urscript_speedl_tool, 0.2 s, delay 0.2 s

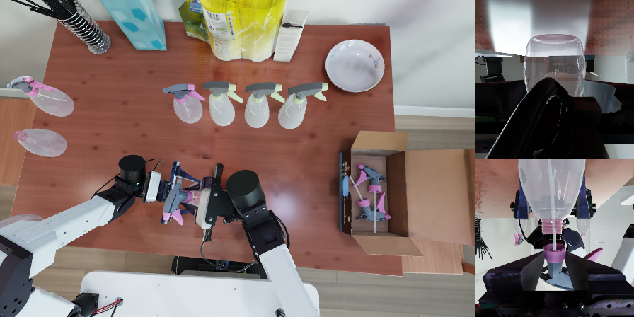R -152 546 13, -91 38 16, -17 0 -99, 29. L -149 652 16, 96 23 -15, 16 -1 99, 75. Camera 713, -6 98 19, 100 6 0

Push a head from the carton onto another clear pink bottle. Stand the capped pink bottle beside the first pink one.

speedl(in_tool([0.008, 0.002, 0.001, 0.00, 0.02, 0.00]), a=5) # right
rq_move(255) # right
speedl(in_tool([0.000, 0.000, 0.000, 0.00, 0.02, 0.00]), a=5) # left
rq_move(152) # left
